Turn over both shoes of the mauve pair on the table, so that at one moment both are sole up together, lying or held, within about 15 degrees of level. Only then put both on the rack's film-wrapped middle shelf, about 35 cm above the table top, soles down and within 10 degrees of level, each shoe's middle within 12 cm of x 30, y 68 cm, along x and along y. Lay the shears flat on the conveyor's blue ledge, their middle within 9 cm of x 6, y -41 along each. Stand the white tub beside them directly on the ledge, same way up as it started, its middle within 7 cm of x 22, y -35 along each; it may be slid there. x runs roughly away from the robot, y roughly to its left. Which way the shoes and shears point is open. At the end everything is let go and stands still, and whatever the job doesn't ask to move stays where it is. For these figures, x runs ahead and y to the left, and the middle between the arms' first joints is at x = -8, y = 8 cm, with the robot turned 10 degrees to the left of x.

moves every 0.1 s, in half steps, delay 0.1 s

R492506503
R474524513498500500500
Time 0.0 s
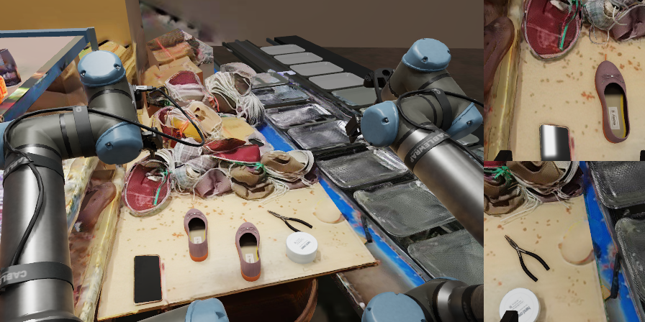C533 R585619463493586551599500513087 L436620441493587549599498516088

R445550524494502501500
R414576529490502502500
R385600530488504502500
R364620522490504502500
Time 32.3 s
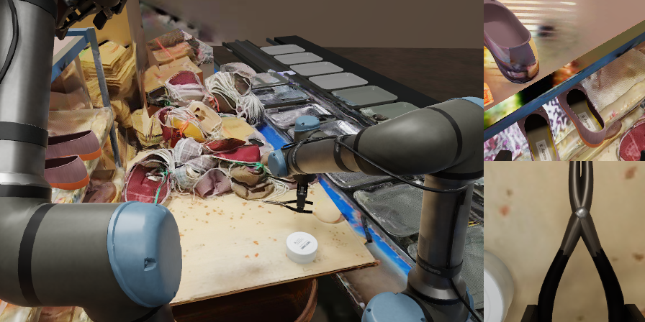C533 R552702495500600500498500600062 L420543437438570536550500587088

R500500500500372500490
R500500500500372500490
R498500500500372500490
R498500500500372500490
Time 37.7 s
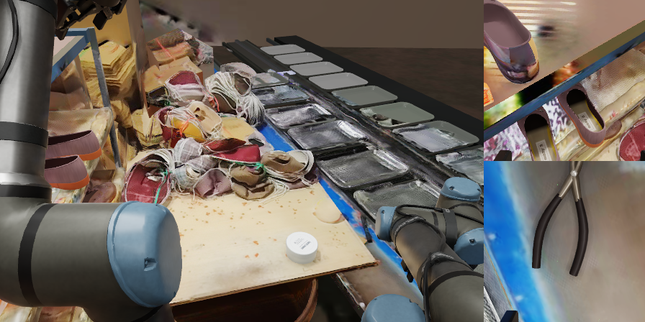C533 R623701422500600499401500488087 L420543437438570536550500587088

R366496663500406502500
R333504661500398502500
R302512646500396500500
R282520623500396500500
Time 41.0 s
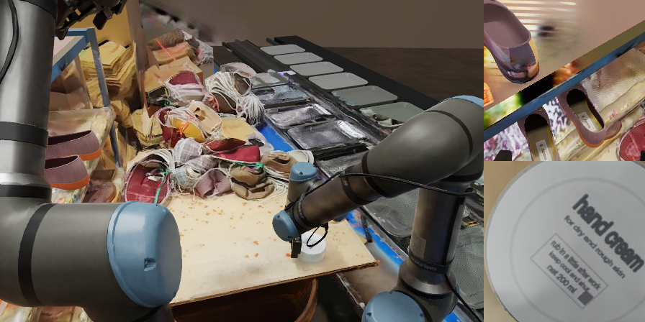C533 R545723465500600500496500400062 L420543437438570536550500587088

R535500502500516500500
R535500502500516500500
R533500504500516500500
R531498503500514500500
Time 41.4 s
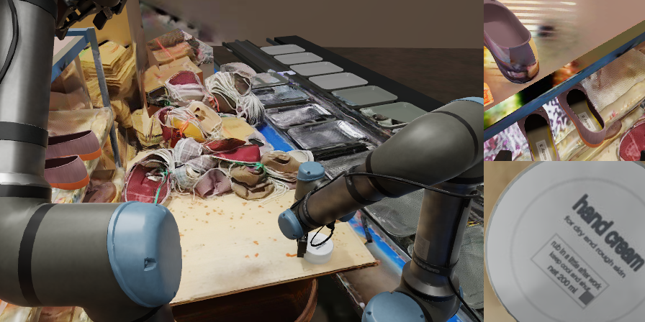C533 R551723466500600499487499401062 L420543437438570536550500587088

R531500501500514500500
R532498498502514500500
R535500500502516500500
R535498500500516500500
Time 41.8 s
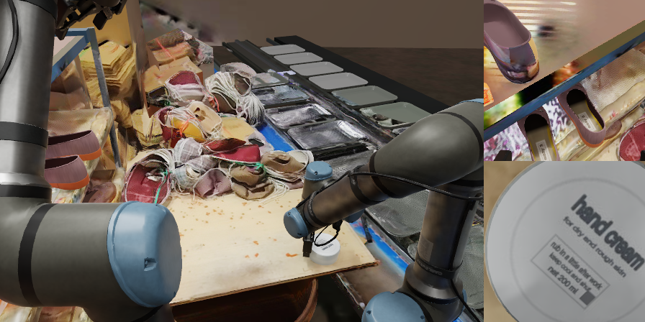C533 R557723466500600500477500403062 L420543437438570536550500587088

R535500500500516500500
R528498497500514500500
R526500498500514500500
R530498495500514500500
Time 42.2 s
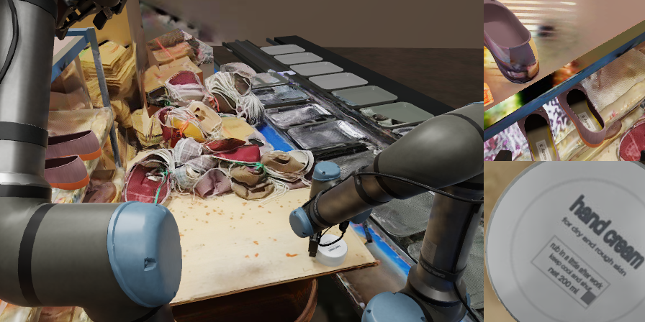C533 R562723466500600500469500405062 L420543437438570536550500587088

R534500494500516500500
R533498492500516500500
R534500496500516500500
R528500495500514500500
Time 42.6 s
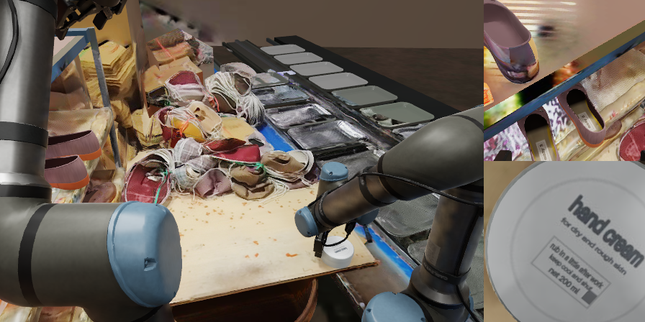C533 R567723465500600500460500408062 L420543437438570536550500587088

R527500493500514500500
R527498491500514500500
R532498488500514500500
R532500488500514500500
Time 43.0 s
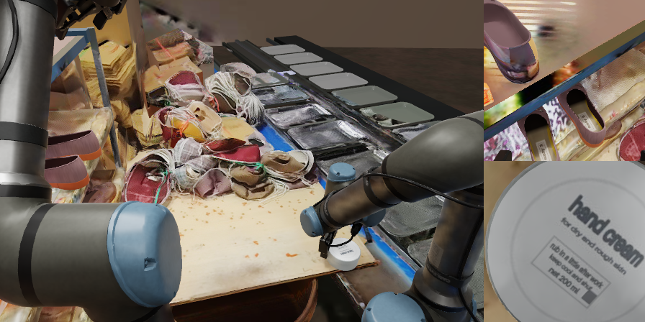C533 R572723464500600500452499412062 L420543437438570536550500587088

R534500488500516500500
R531500491502516500500
R531500489502514500500
R530500487500512500500
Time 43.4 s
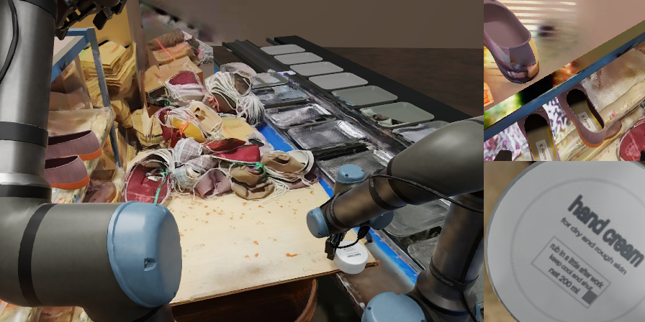C533 R578723461500600500443500418062 L420543437438570536550500587088

R532498484500514500500
R529498483500514500500
R529500483500514500500
R530500485500514500500
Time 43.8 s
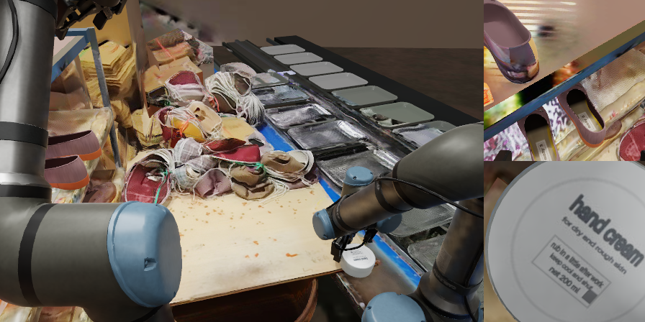C533 R583723459500600500437500422062 L420543437438570536550500587088

R526500487500512500500
R524500484500510500500
R525500481500510500500
R527498479500512500500
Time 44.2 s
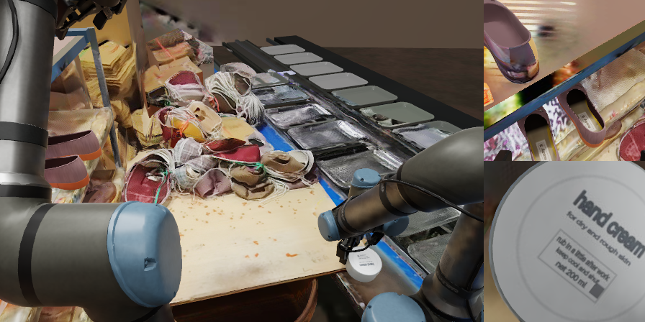C533 R588723456500600500431500427062 L420543437438570536550500587088

R527498481500512500500
R527500479500512498500
R529500479500510498500
R529500479500512500500
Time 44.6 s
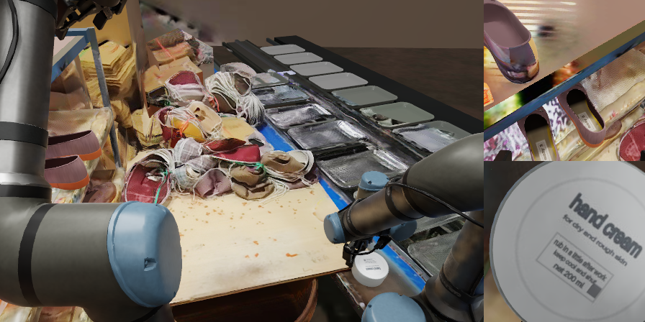C533 R592723453500600500427500432062 L420543437438570536550500587088

R525500481500510500500
R521500480500510500500
R521500478500508500500
R524500476500508500500
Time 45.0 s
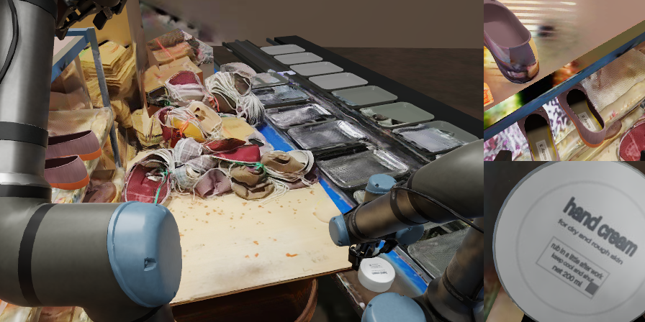C533 R597723449500600500423500436062 L420543437438570536550500587088

R524500474500508500500
R522500476500508500500
R524500476500508500500
R524500476500508500500
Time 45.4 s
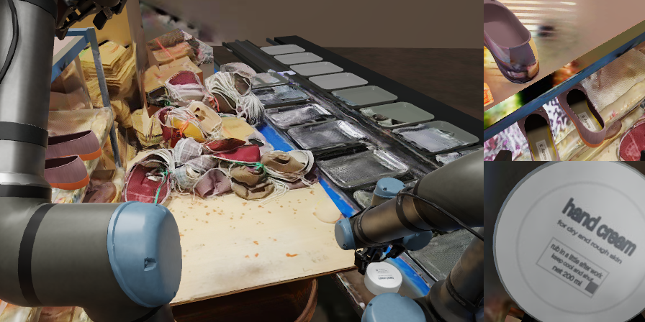C533 R601723445500600500420500440062 L420543437438570536550500587088

R522500476500508500500
R507452493
R493404509
R487366520502500500525
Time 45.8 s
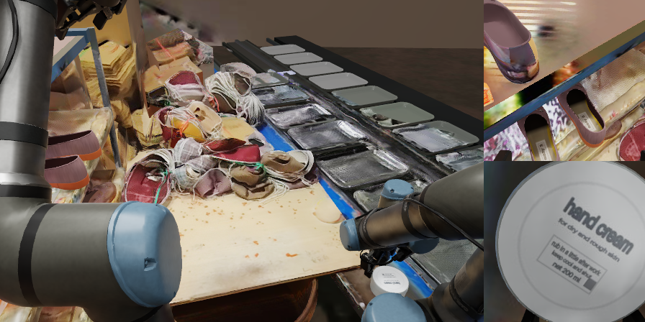C533 R603719442500600499418499443062 L420543437438570536550500587088

R492368514502500500525
R497416507502500500525
R498464502500500500512
hold
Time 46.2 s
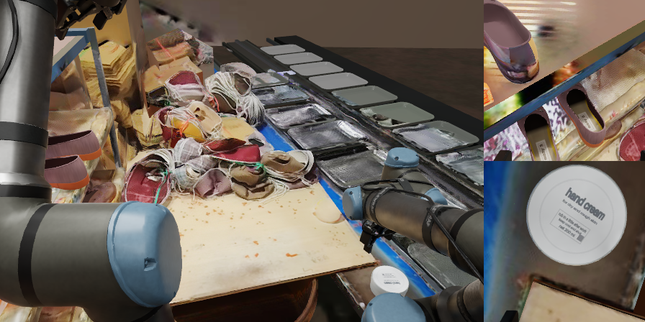C533 R602699445500600500418500443087 L420543437438570536550500587088

hold
hold
hold
hold
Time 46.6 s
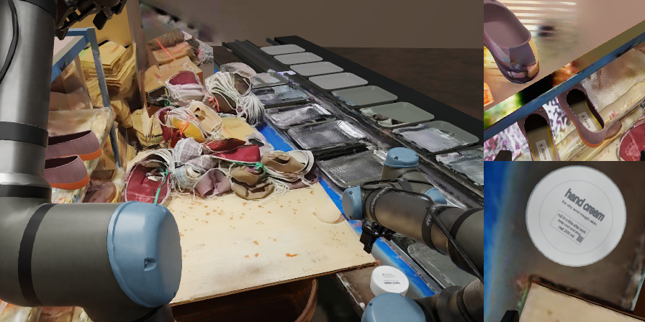C533 R602699444500600499418500443087 L420543437438570536550500587088

hold
hold
hold
hold
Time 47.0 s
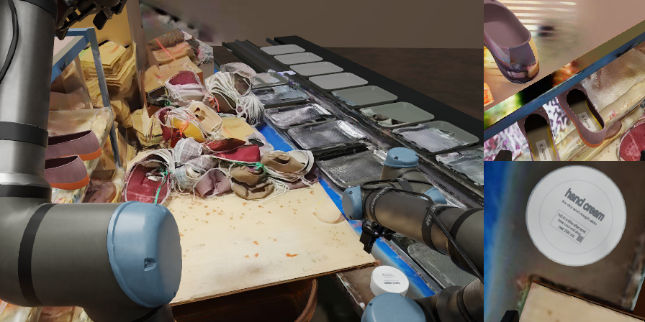C533 R602699445500600499418500443087 L420543437438570536550500587088

hold
hold
hold
hold
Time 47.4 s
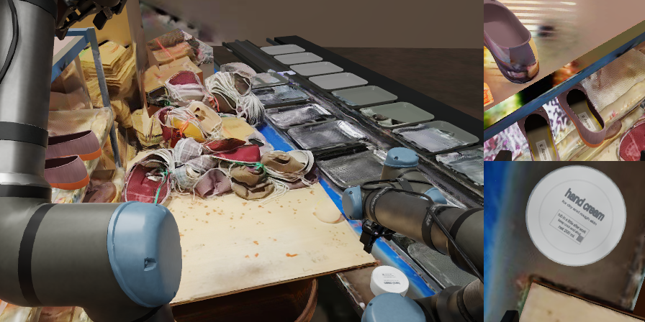C533 R602699445500600499418500443087 L420543437438570536550500587088

hold
hold
hold
hold
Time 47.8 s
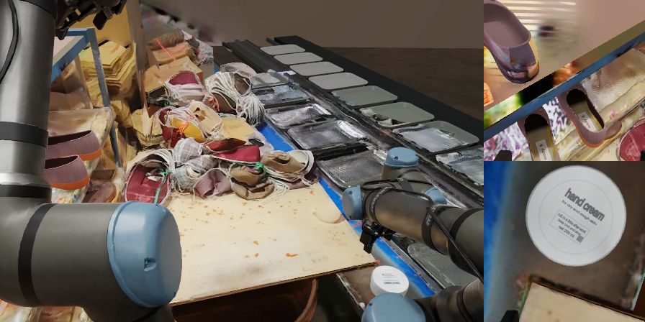C533 R602699445500600499418500443087 L420543437438570536550500587088

done
